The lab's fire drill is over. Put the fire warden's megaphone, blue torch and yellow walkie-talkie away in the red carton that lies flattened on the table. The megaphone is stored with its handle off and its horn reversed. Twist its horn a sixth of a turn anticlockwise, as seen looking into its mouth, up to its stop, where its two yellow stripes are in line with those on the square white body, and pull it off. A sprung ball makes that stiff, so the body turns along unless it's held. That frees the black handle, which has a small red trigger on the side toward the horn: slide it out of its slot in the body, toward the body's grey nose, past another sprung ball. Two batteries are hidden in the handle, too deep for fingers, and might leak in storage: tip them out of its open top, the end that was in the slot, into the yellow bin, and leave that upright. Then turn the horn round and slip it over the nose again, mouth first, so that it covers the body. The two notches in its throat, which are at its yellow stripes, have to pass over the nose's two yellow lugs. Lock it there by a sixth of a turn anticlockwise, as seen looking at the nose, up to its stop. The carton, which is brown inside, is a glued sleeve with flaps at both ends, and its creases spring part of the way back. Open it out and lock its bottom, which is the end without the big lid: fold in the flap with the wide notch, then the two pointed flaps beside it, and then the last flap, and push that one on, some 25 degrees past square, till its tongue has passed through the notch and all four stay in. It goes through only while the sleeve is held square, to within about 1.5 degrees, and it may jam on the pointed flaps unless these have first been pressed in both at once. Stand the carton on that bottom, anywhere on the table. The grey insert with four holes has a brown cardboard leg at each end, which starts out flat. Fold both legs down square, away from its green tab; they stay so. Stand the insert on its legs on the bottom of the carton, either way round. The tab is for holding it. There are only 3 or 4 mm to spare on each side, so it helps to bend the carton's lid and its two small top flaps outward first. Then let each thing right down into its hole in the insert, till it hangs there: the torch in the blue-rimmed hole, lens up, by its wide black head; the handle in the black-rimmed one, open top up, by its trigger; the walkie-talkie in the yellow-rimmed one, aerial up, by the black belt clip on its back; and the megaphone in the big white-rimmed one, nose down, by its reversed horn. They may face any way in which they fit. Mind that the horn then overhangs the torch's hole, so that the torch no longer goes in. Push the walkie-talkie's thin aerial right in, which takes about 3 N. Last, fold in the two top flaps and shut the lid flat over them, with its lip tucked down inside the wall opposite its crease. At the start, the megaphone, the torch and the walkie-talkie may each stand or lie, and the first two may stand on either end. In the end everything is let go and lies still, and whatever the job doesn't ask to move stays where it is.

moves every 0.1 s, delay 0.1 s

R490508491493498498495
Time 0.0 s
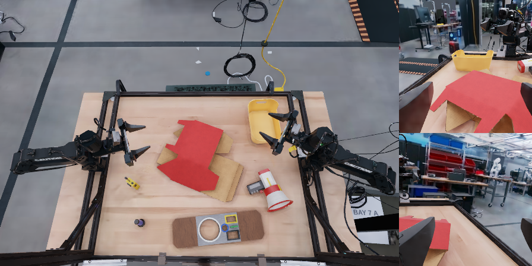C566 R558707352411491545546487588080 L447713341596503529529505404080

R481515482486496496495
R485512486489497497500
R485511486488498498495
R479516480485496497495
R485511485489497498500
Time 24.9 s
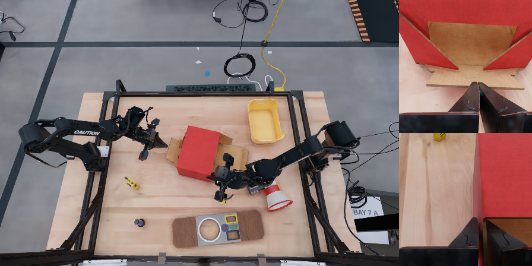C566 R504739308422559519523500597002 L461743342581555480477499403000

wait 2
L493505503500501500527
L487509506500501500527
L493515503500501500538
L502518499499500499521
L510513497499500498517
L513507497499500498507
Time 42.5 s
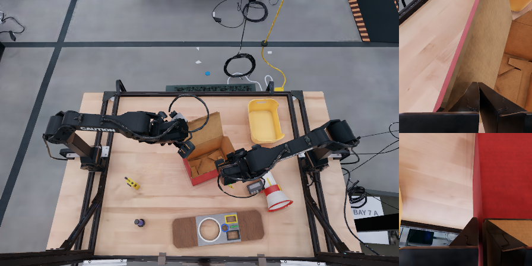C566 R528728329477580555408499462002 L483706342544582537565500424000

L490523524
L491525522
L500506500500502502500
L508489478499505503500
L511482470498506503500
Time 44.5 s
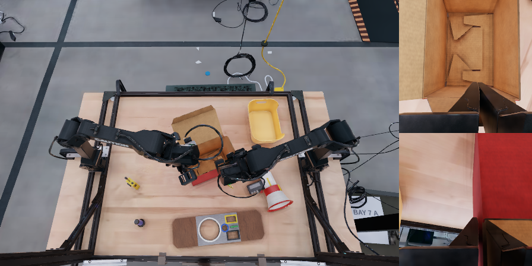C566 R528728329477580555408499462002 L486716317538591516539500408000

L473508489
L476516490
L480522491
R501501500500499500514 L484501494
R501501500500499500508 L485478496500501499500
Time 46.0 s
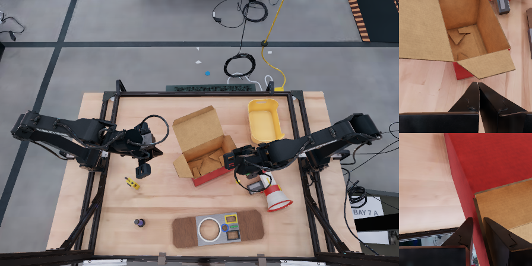C566 R529723329452575544413466464010 L463699320566574507513498401000

R501501500496500509500 L494489506502506494500
R502500500496500510500 L494489506501506494500
R501500500497499510500 L493489506501506493500
R501500500497499508500 L495492505501505494500
R500500500498500504500 L497495503501502497500
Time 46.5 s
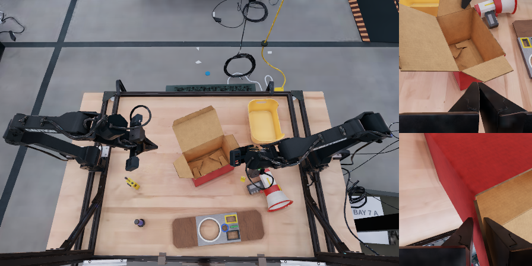C566 R529723329439569539421449466010 L460693323575566501502499400000

R501500501496500509500 L499499502
R501501500494500515500
R502501501493500519500
R501501500493499519500
R502501500492499519500
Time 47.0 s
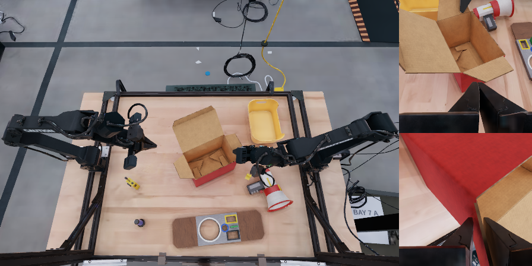C566 R530724330426558534433431472010 L460692323576565500501499400000

R502501500492500519500
R502502500492500519500
R502502500493499518500
R501502500493499518500
R501502500493500519500
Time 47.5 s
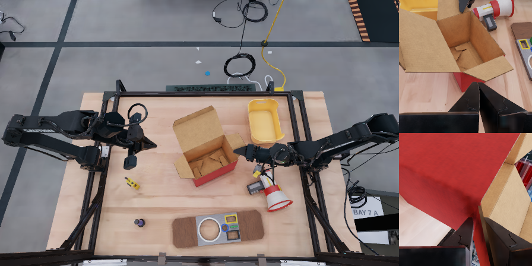C566 R530725330410536527459410482010 L460692323576565500501499400000

R501501500495500512500
R502500500499500504500
hold
hold
hold
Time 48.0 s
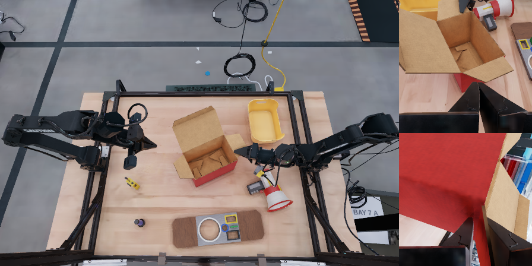C566 R531725330406525525471405488010 L460692323576565500501499400000

hold
R514496497500500500510
R528493492499500500510
R533493491499500499507
R525492489496502499506
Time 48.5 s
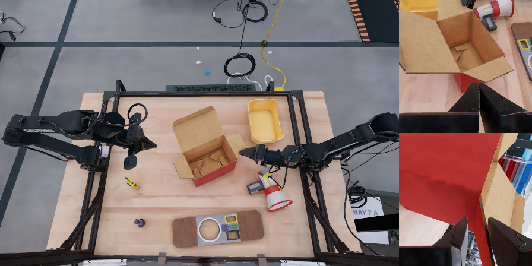C566 R537723328406525525472405488019 L460692323576565500501499400000

R516492487494504498505
R506489481489507496505
R499489478485509495500
R496488475483510495500
R496491476483510495500
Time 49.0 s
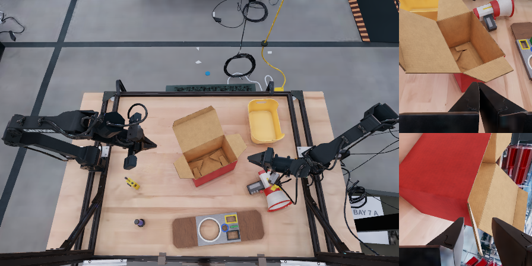C566 R542718319411535529466406506026 L460692323576565500501499400000

R496492475484510494500
R496494475484510494500
R496497474484510495500
R496500474484509495500
R496502474484509494500
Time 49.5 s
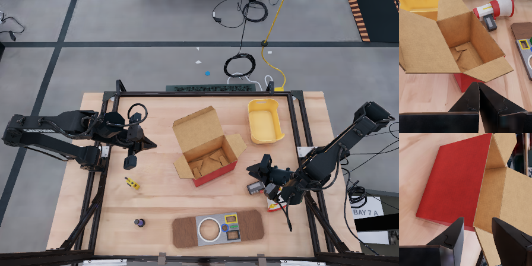C566 R540716307421552533461416537026 L460692323576565500501499400000

R496504474483509494500
R496506474483510494500
R495506473483510494500
R495507474484510494505
R496507474484509494505
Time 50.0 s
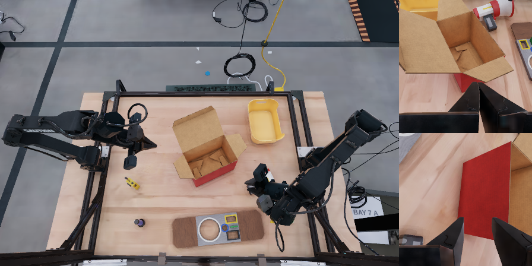C566 R538718294433568529462435565027 L460692323576565500501499400000

R496508474484509494500
R496509473483510494500
R496513473483510494500
R496515473484510494500
R496517473484510494500
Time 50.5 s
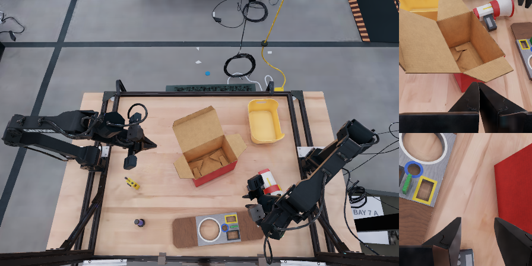C566 R536724281445581519469459586030 L460692323576565500501499400000

R495518473483510494500
R496519475484509494500
R496518479487507495500
R497515483490506496500
R498508490494503498500
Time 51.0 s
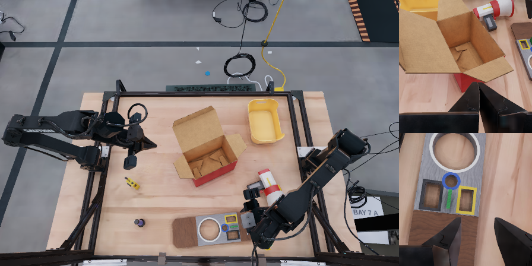C566 R535733270455589506481484597030 L460692323576565500501499400000

R499505492495502499505
R498506492495503499505
R499508492495503498500
R499507492496503498500
R499505494497502499500
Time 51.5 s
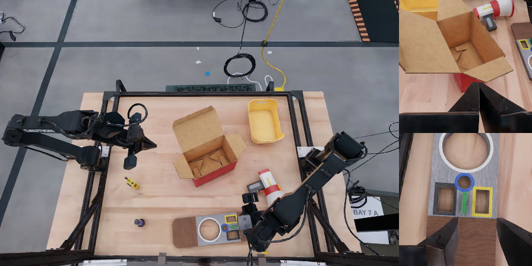C566 R534737266458591500486493599035 L460692323576565500501499400000

R499503495497501499500
R499503496497501499500
R499503496497502499500
R499503495
R499503496498501499500
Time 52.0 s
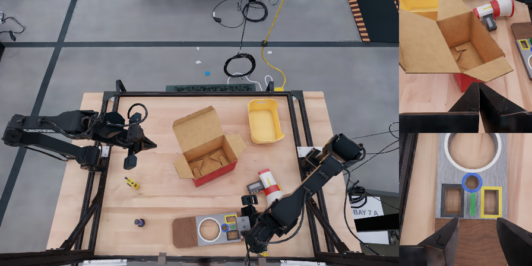C566 R534739263460592497489498599035 L460692323576565500501499400000

R500502498
R500501499
hold
hold
hold
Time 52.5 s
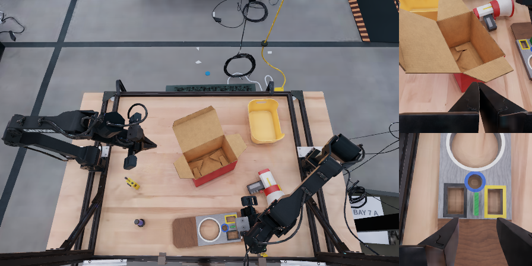C566 R534740263461592496489500599035 L460692323576565500501499400000

R495510500500501501495
R492519499500500500495
R491521499
R493517500
R496509500
R497508500500500500490
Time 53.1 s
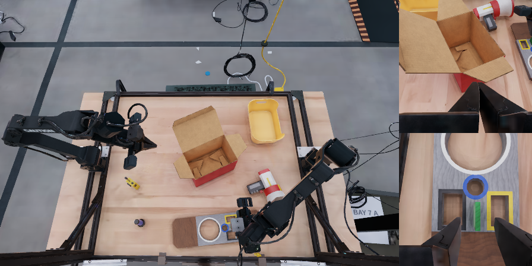C566 R531747263460592496490500600031 L460692323576565500501499400000

R497509499500500500490
R497509499500500500494
R497507499
R498505500
R498505500
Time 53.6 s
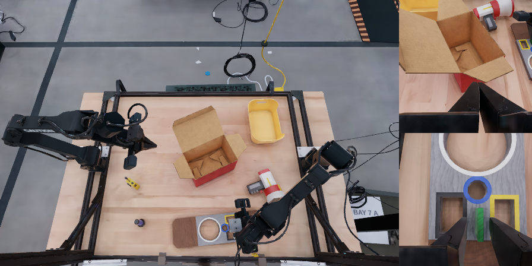C566 R529751262460592496490500600021 L460692323576565500501499400000

R498505500
R498505500
R499504500
R500503500500500500479
R500502500500500500479
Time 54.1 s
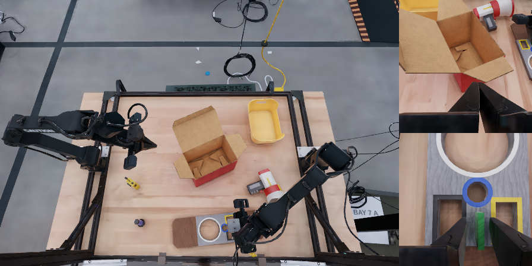C566 R528753262460592496490500600016 L460692323576565500501499400000

R500501500500500500490
hold
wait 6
R496485498
R492471497501499500496
R491472496
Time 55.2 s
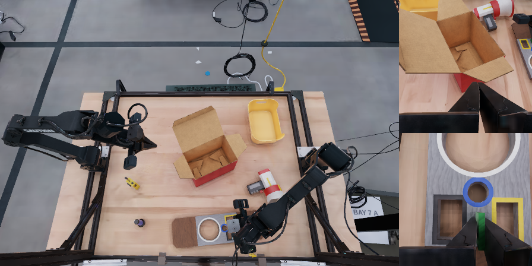C566 R528751262461592497490499600005 L460692323576565500501499400000

R493474504502494502496
R494472512505490503496
R495471515506488504496 L504497485500504500500
R496475515505488504496 L509495471500507500500
R497478515504489504496 L511494464500508499500
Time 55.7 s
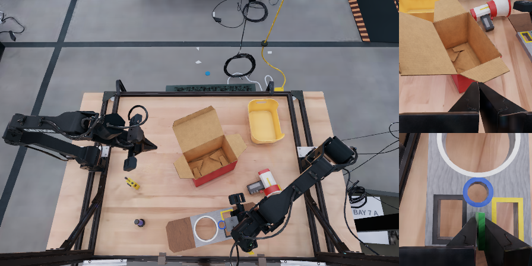C566 R524737265458591497477493597005 L461692319576565498498499400000

R498485509503493503496 L507496479500505499500
R498486509503493502496 L507496479500505500500
R498482512504492502496 L509495472500506500500
R497477515505490503496 L511495463500508500500
R498485508503493503496 L507496479500505500500
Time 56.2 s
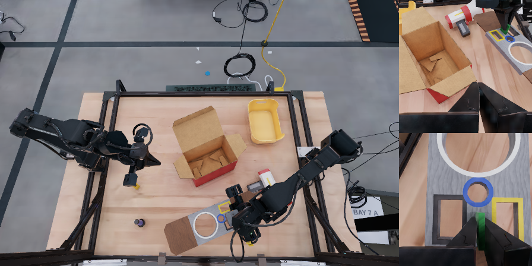C566 R523729272455589496462485591005 L465689305576564489486500401000

R498485509502493503496 L507496478500505500500
R498482512503491503496 L509495471500506500500
R497477515505489503496 L510494464500509500500
R498485508503493502496 L507496479500505500500
R498485508503493502496 L507496478500505499500
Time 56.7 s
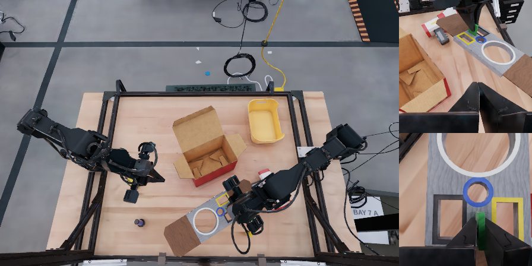C566 R522721277453588494450478584005 L469687292575564481476499403000

R498482511504491503496 L509495471500507499500
R497477515505489504496 L510493464500509499500
R498485509503493503496 L507496478500505500500
R499486509503494502496 L507497478500505500500
R499482512503491503496 L509495471500506500500
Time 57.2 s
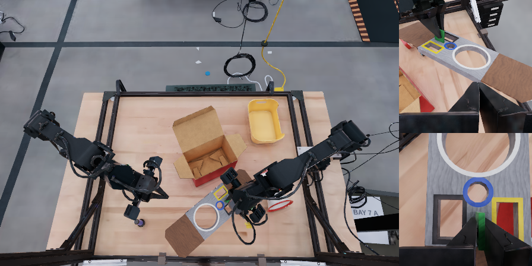C566 R521714282450586493440472575005 L473685279573563473466500406000

R497476514504489504497 L510493464500508500500
R498485509503493502496 L506496478500505500500
R499485508503493502496 L506496479500505500500
R498483510503492503496 L508496474500506500500
R498481511504491503497 L509495471500507500500
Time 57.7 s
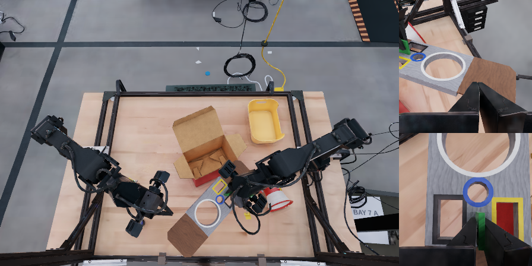C566 R520706287449585490431466564005 L478683266570563466457500410000

R499484509503493503496 L507496477500506500500
R500491505501496501496 L504498488500503500500
R499490505501496502496 L501500496
R498488506502495502496
R499488506502495502496
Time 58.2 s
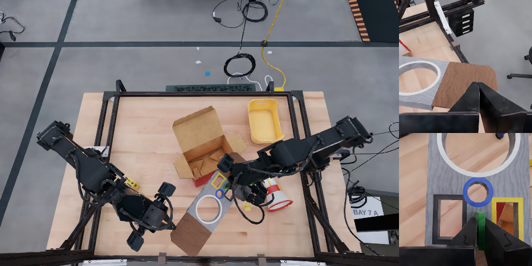C566 R519700291447584488426462555005 L480682258567563462451499413000

R499490505502496502496
R499493504501497501496
R500493504501497501496
R500494503501497501497
R500494502501497501496
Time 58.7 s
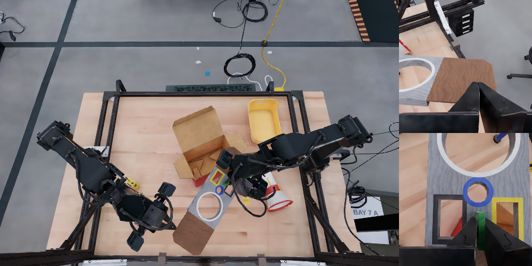C566 R518697293447584487423459549005 L480682258567563462451499413000

R499493502
R499494503501498501496
R499496502
R500497500
hold
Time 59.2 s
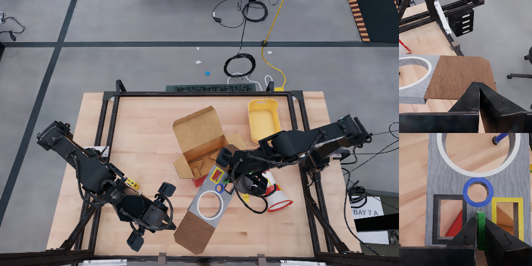C566 R518695295447584486422458546005 L480682258567563462451499413000

hold
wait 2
L508511495501500499500
L515524490
L518529489502501500500
L511524494
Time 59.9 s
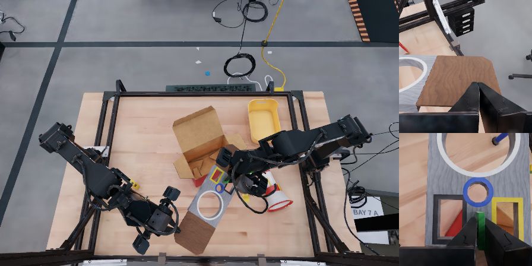C566 R518695295447583486422457546005 L483688256568563462451501413000

L504521498
L496526505
L492531510
L494521508
L497517512
